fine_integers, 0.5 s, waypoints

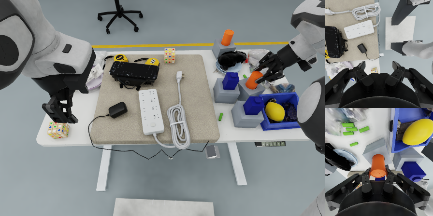R 629 -385 143, 0 50 -87, -100 0 0, 45. L 334 241 316, 2 0 -100, -100 3 -2, 85. Camera 92 13 691, 54 2 -84, 4 -100 0
62896,-38503,14315,-19253,19265,5168,4532,33392,24111,31630,-21741,22434,-252,8499

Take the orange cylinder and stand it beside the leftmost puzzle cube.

62732,-37182,23405,-19258,19275,5192,531,40721,18019,30275,-23206,23769,-3704,8500
